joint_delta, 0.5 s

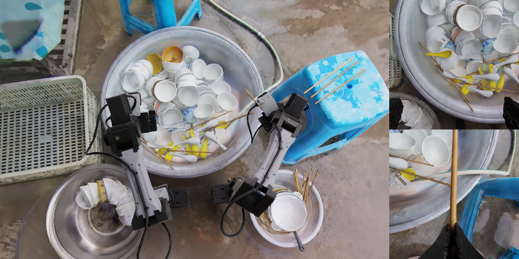R joints -35 78 71 -59 -19 -63, 287 -286 459, 50 4 -86, 45 -86 22, 6. L joints 12 76 98 -85 6 10, 270 197 575, 47 0 -88, 1 -100 0, 94. Camera -21 24 1418, 27 -2 -96, -9 -100 0

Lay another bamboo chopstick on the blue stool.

R495525750463580860494
